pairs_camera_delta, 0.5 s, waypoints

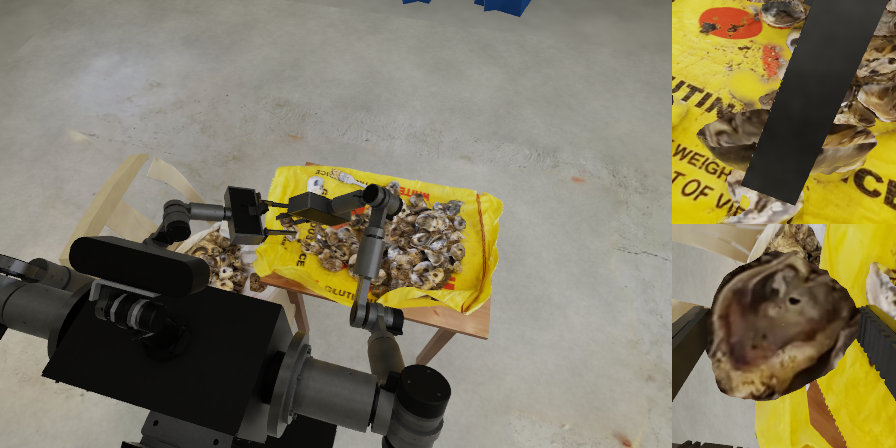R -138 -11 1108, -73 19 66, 68 22 70, 56. L -136 -14 1105, 84 7 54, 26 82 -51, 88. Camera 1069, 0 -52 -85

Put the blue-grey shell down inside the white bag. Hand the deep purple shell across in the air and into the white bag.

R: position x=+0 y=+0 z=+0 grip=-40 | L: position x=-3 y=+4 z=+4 rotation rx=+0.2 ry=+0.1 rz=-0.1 grip=-41
